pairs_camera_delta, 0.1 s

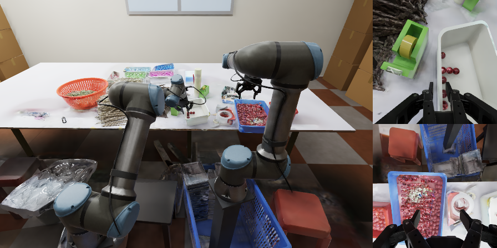R 377 -158 1246, 0 82 57, -100 -1 2, 88. L -5 -87 1415, 17 55 82, 98 -17 -9, 31. Camera 782, 0 -82 -57

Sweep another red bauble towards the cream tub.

R: rotation rx=+0.0 ry=+0.0 rz=-0.1 grip=-1 | L: position x=-1 y=-5 z=-6 grip=+1
